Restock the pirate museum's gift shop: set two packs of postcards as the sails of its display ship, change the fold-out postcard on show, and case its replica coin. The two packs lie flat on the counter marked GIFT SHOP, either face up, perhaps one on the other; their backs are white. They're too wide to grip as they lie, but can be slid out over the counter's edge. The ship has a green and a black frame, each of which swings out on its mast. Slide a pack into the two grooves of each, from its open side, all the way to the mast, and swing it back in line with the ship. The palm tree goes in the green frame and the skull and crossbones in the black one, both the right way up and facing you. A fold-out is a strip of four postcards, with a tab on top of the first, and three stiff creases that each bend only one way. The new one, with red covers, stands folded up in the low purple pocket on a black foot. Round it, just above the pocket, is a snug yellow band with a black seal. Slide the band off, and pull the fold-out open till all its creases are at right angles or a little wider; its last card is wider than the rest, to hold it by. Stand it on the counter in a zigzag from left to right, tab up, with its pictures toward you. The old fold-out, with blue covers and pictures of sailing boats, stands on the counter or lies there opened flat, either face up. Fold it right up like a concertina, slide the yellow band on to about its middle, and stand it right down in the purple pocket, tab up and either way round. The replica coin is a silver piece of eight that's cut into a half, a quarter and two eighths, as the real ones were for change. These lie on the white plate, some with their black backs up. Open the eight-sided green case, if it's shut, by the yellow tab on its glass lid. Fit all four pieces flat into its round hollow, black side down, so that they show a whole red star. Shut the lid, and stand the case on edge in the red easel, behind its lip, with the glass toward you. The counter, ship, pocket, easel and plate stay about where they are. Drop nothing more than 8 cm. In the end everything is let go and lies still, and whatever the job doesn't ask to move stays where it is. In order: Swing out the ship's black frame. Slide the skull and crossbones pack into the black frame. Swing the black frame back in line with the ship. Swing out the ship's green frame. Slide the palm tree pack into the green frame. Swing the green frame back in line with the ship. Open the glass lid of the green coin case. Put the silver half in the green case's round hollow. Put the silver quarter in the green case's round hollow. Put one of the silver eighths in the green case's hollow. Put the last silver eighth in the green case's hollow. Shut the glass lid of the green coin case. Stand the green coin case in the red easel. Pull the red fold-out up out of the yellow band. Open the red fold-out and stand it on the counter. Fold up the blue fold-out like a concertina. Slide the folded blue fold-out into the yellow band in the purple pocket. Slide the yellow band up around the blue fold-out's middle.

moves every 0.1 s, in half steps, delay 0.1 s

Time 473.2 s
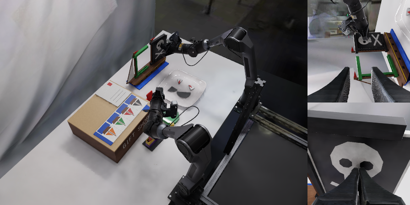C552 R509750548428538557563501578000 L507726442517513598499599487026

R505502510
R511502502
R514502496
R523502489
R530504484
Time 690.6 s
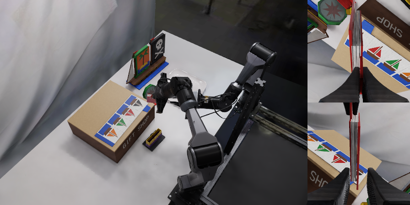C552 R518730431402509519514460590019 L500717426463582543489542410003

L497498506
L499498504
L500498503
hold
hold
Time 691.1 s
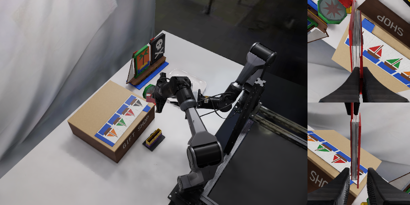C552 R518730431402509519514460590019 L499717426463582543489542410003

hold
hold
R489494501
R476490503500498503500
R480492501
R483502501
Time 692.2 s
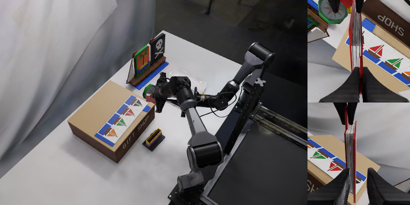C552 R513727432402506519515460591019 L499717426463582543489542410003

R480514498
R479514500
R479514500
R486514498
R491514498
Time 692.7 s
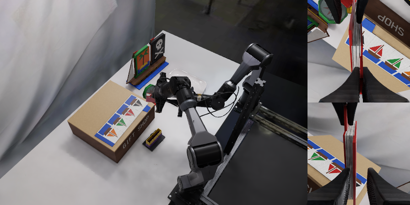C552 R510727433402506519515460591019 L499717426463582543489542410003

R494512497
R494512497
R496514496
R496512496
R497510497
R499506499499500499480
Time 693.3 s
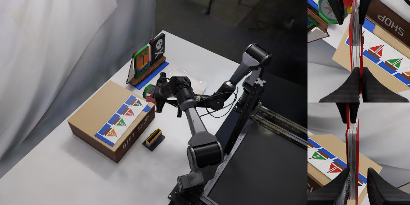C552 R509728432402507518514460591019 L499717426463582543489542410003

R499502499500500500480
R500502500500500500494
hold
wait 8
R506500511501488496498 L507510490499508507498
R511500523501474493498 L512520478496518513498
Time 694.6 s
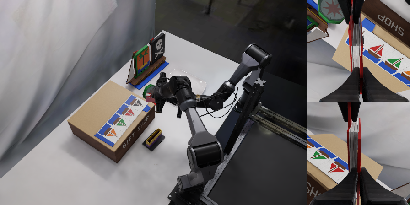C552 R509729432402508517513460591002 L499717426463582543488542410003

R516498533501466490498 L517526466495524517498
R519492539500464492498 L519526461494526522498
R518492540501468493498 L523526459494526522498
R514492542498472493498 L525528460493526520498
R512490543498476493498 L528532460490528520498
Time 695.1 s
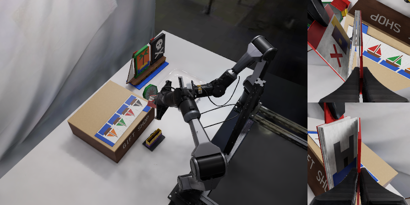C552 R512730436402515491485458589002 L501721421460577549470539413003

R510490546497480495498 L529534459488528519498
R508492545495482493498 L532534459488528519498
R508494542495482493498 L532534461487528521498
R511494536498480493498 L532532464488528522498
R510494533501478493498 L528528466488528522498
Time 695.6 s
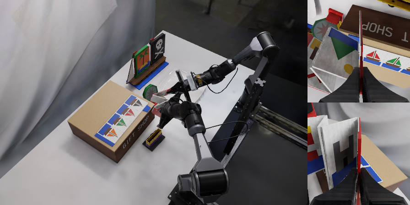C552 R515730442406520473467459585002 L508727413460575553450531419003

R510492533501476493498 L525526466488528522498
R509492535501476493498 L524526468487528523498
R508494536501474493498 L524526468487528523498
R506496535501474493498 L521526470488524522498
R503496530501480493498 L514524475490518518498
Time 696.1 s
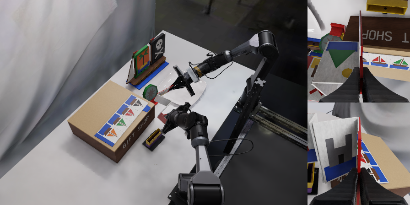C552 R517730447415525454448460575002 L514732408461572557432520429003

R503496530501482493498 L506516481491510510498
R500496530498484493498 L498510485493504507498
R499496531500484494498 L495508488493500505498
R497496524498490496498 L497508489495500503498
R498496523500490497498 L495504490
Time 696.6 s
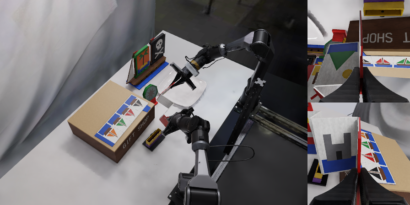C552 R519730451425530441434462565002 L516734406462572558427514434003

R498498523501486496498 L497504492
R500498524501482496498 L497504492
R501496520501488496498 L497502495
R498496514
R496496510
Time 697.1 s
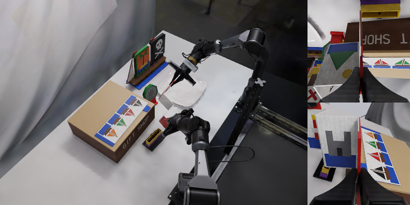C552 R519730454433533433426464557002 L516734405461573557426512434003

R496496507
R496496507
R496496507
R496496507
R496498507
R496498507
R497498506
R496498504
R496498504
R496500504
R497500503
R497500503
R497500503
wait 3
L500500500500500500518
L500500500500500500518
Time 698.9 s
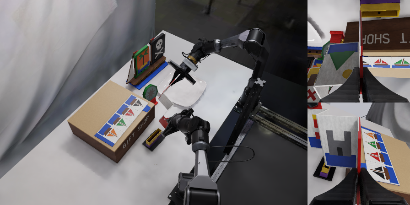C552 R519730455433533433426464556002 L515734405461572557426512433005

L500500500500500500512
R506494487500494503498
R506494484500492503498
R506494484500492503498
R506496487500494503498
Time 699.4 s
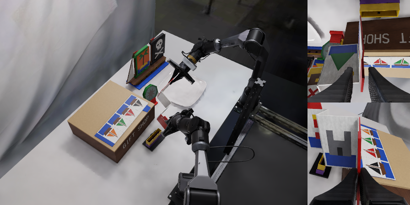C552 R518730457431533435427464559002 L515734405461572557427512433020

R505498491 L508488491
R503500494 L515476481
R503500497 L520466475
L521464470
L513466474504490496500
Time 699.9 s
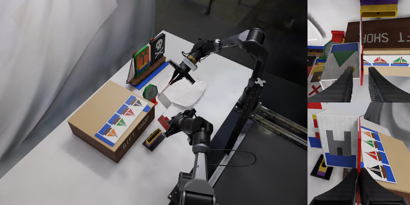C552 R519730456432532434427463557002 L518731402461573557426513434020

L506470476508480488500
L495482482513472482500
L488490489516466476500
R475488504497508500498 L486496495517464475500
R448476510493518502498 L484498497518462473500
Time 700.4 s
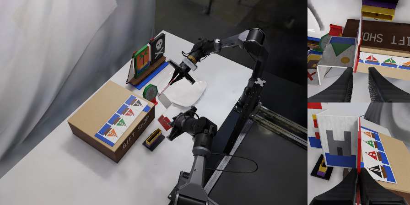C552 R519730456432532434427463557002 L518726398459573556439524424020

R423468517489526501498 L489500498518464473500
R409466526484532499498 L493500499517468475500
R421474526484530499498 L496498502514474478500
R421480526481530497498 L496498502516476479500
R415482526480530495498 L496498502517474478500
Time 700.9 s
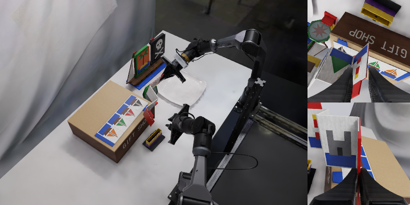C552 R505724458423527442436466569002 L515726397457573553463539416020

R419484524480528495498 L497498503516476479500
R416490525480528495498 L496498504516476479500
R414496525477528496498 L496498504517474478500
R421498523480526495498 L497496506517478481500
R419506522478526494498 L497496506517476481500
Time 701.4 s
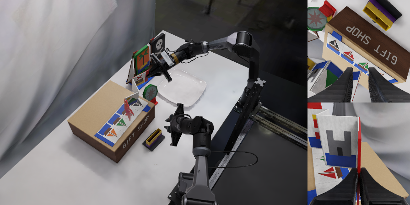C552 R489721461414522453449477583002 L512726397456574551485550415020

R415510520477526496498 L497498506519474479500
R422510519480524495498 L497498506517476481500
R422518519481524497498 L497498506517476481507
R419524516483522495498 L496498504519474479507
R427526513484520497498 L497496506517476481500
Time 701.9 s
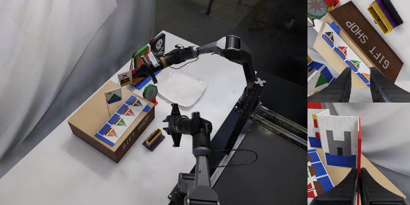C552 R473724463409519464461489592002 L510725396455574550507558419024

R430534512487518496498 L496496507517476481505
R431538511489516498498 L496496507517476481505
R435538509490516499498 L496498507517476481500
R447538509493514499498 L497498506517480483505
R456532507496510499498 L499498507515482486505
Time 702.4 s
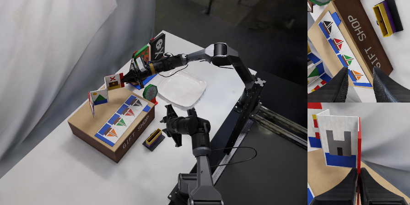C552 R459732463406518472471498596002 L508725395455575548528563428032

R465526506496508499498 L500500508512486489500
R472520504497508500498 L500500508509488490500
R478516507497508500498 L500500508508492491500
R481512507499506499498 L500500508507494493500
R482510505 L502500510508494494500
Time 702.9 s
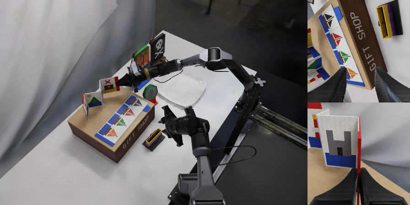C552 R454738463405517476475501597002 L507725395454575548538565434035

R482510505499504499498 L502498510508494494500
R488508505 L503498511507496495500
R492504503 L498500509511486488505
R496500504 L493500507517474481505
R497498503 L496500507515478484500
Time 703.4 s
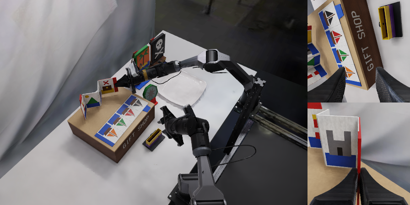C552 R451740464404518477477501597002 L506725395454575547545566440038

R497498503 L502500510509488490500
L503500511505498494500
L503500511
L503500511
L505500512
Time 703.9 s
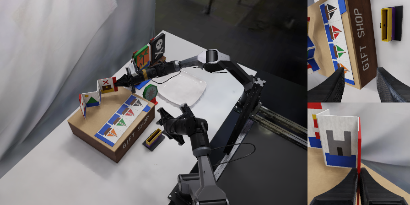C552 R451739464404518477477501597002 L506725394454576547554566447039

L503500511
L502500507
hold
hold
hold
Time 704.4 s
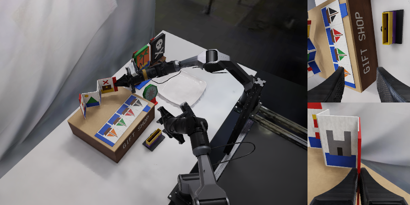C552 R451739464404518477477501597002 L506725396455575548553566447039

hold
R499508499 L481508512504486496500
R499516499 L463516523508472488500
R500522497 L452522532512462481500
R500522497 L450522535514458478500
R501516499 L448522537516456479500
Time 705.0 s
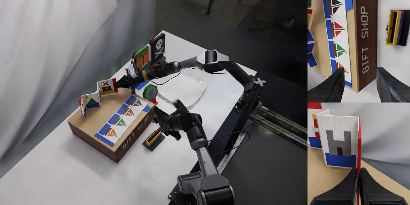C552 R451742464404519478478501597002 L500727399453577544564564457039

R503512497 L448522537516456479500
R503506497 L447522536516456479500
R503504497 L447522536516458479500
R503502497499500501514 L448522537517458478500
R503502497499500501505 L448522537517456478500
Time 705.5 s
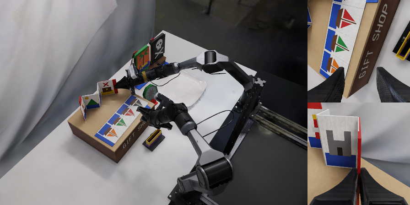C552 R451743464404518478478501597004 L488733407452580536582555484039

R503502497499500501511 L450522535514456478500
R501502499500500500509 L450522535514456478500
R513498504500500500506 L450522535514456478507
R526496507 L450522535516456479507
R537490509 L448522534516456479511
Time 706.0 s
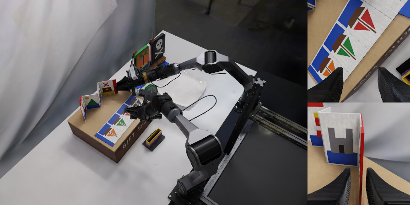C552 R452745463404519477477502597017 L476738415455585529589543515044

R545478513 L448522534516456479508
R557462524509498508500 L449522533514456478512
R567454533519496512500 L451522534513456479509
R571446537529492515500 L454522531512456478512
R571442537535490518500 L456524525512458478508
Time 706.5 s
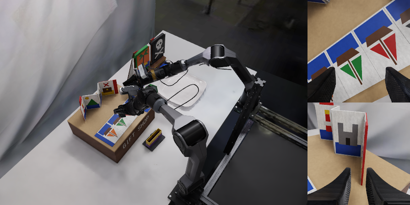C552 R463742465405519476475496597017 L464743423459588525585528544063

R551454527529492513500 L472518513508468483500
R554456524532490512500 L472518513506468484508
R559454524536488514500 L468518517506466481508
R551462521529490513500 L475514513506472484500
R554458524531490514500 L472516513505470483508
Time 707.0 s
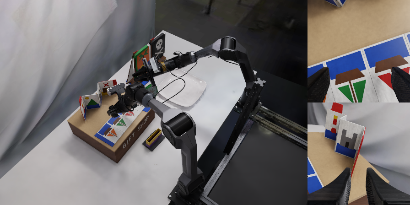C552 R475734471405515472469474591017 L455748428463590522575515565076

R561458525533490514500 L468518517506466481508
R551466521529492510500 L475514513506472484500
R555462522532492512500 L475516513506470484508
R562458523535490512500 L471516517506466481508
R552466520529492510500 L477512514506470484500
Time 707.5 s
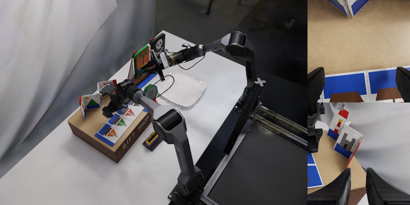C552 R486727475406513469466454582017 L448752433468592520562505579088

R554464521530490511500 L490508502502482489500
R562462523535490512500 L503502494498492493500
R552470520529492510500 L507498493498496496500
R555466522530490511500 L507496493
R562464523533490511500 L507498493
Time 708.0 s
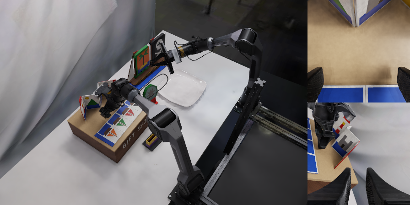C552 R497719479407512465466435568017 L445753434470594519554500584090

R552470520527492508500 L507498493
R552470520527492508500 L505496494
R552472520527492508500 L504496496
R552474520527492508500 L503496497
R536482514519494506500 L501496499
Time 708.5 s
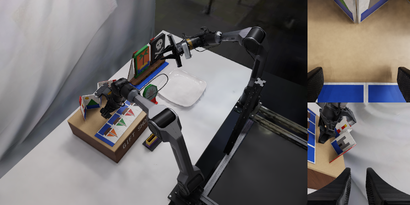C552 R508713483409512461467421552017 L446754434471594518553500585090

R530486511517496505500 L500496500
R528488511516498503500
R528486514514498505500
R525488511513498504500
R522490512511498502500
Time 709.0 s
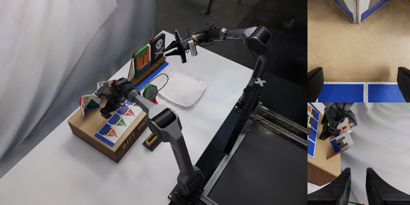C552 R513709485410512459469414541017 L446753434471594518553500585090

R520492510510498501500
R519490509509498502500
R518488510509500502500
R513488509509500502500
R509492508507500501500
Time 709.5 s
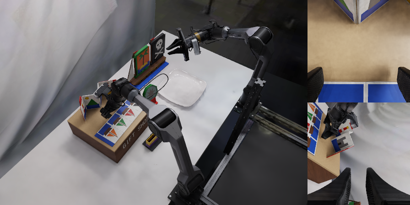C552 R517708486410513457470412536017 L446753434471594518553500585090

R505494507
R505494507
R502494507
R502494507
R502494507
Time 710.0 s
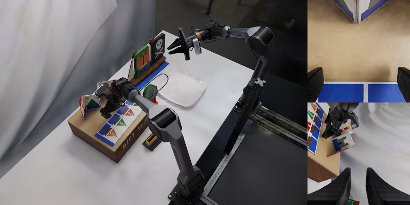C552 R518708487411514457470411534017 L446753434471594518553500585090

R502496504
hold
hold
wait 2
L501518499
L501538499
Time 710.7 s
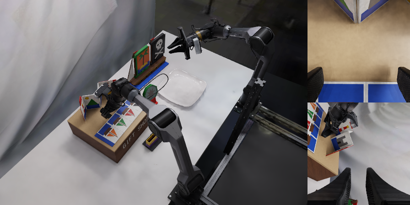C552 R518707487411514457470411533017 L446754433471594518553500585090

L499544501
L496540504
L495524506
L495522503
L510524495
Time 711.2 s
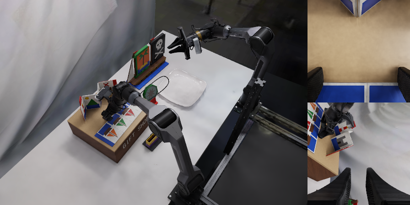C552 R518707487411514457470411534017 L446757433471594519553499585090

L520524486
L531526480497502497500
L538526472496502496500
L541526472494502495500
L544528472494502495500
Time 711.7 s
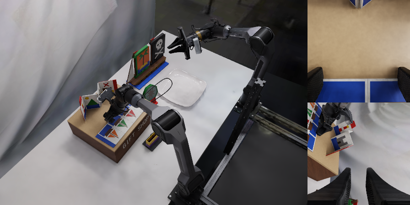C552 R518707487410514458470411534017 L449757431469593522554498584090

L544528475493502493500
L543530476493502493500
L538530478493500493500
L534530480493500493500
L527532484493500493500
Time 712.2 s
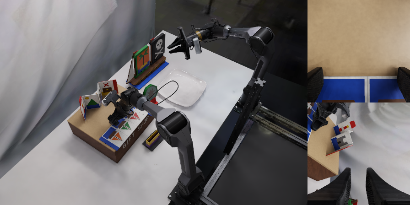C552 R518707487410514458470411534017 L455757427469592523555498583090

L522532487491500492500
L519526490491498492500
L519522490491498492500
L518518492493498493500
L518516492493500493500
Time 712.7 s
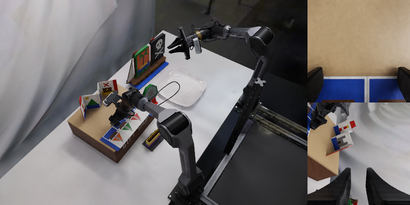C552 R518707487410514458470411534017 L456757426469592523555498583090

L518516492493500493500
L515516492491500495500
L514516494493500493500
L514516494493500493500
L514506494494500495500
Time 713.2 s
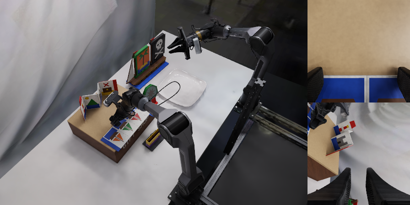C552 R518707487410514458470411534017 L456757426469593522555498584090

L512496495493500496500
L516468491494500495500
L518438489
L528410496511498502500
L540394503525496509500
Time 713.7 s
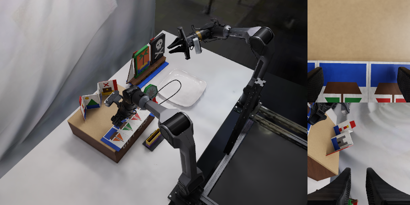C552 R518707487410514458470411534017 L460752423473595518554500584090

L547418507537490504500
L551450506541486496500
L547472507545484492500
L542478510548482492500
L536478511551480491500
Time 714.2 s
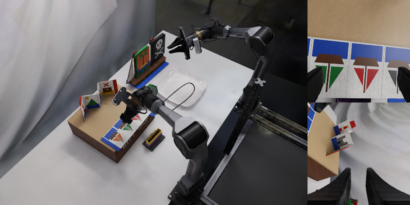C552 R518707487410514458470411534017 L471740422472589537546479586091

L532476510552480493500
L530476508549478493500
L529476507549476493500
L527478506548476494500
L526478504548474494500
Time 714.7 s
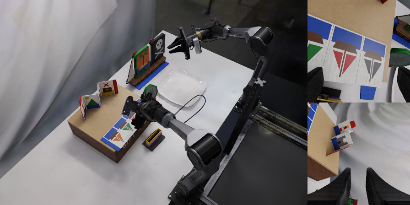C552 R518707487410514458470411534017 L480739422472576559530449581091

L526482501546472493500
L527484500545472492500
L531490498543470490489
L534494495541470491489
L537498495541470491484
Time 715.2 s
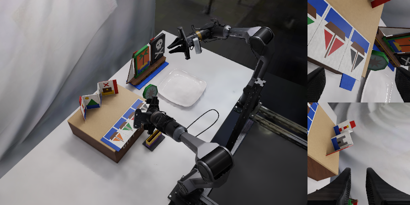C552 R518707487410514458470411534017 L489739420466560573509425566083

L537498495542470486488
L538500499543472485474
L539500505543474485479
L536506511542476486478
L532512512540476485486
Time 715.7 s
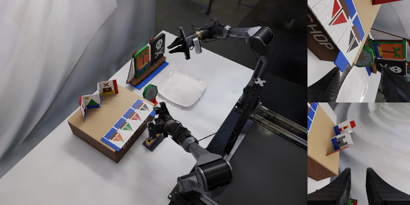C552 R518707487410514458470411534017 L500742420458545579488411544046

L516510509529480488493
L505516510521482492500
L499518513514486496500
L498522511511488497500
L498518511510490498500
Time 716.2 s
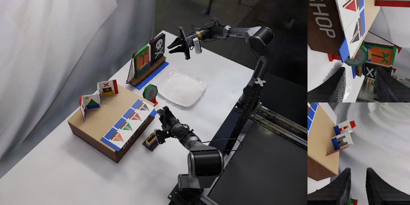C552 R518707487410514458470411534017 L504747421452536580474407527036

L499514510508492500500
L499512510507494501500
L499510510506494503500
L500510508506494503500
L499510507506494503500
